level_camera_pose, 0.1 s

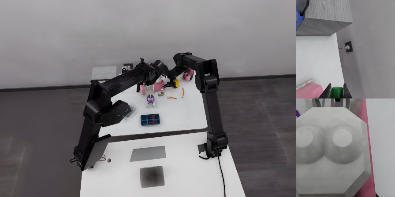R 73 890 572, -68 70 -20, -29 -1 96, 60. L -87 722 523, -48 64 60, 15 -61 78, 11. Camera 931, -1 89 46, 100 2 0
R518723393432570480471499596060 L478680381452564560515439578011

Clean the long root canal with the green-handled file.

R518723393431570480471499596019 L479677382454564561514437576000
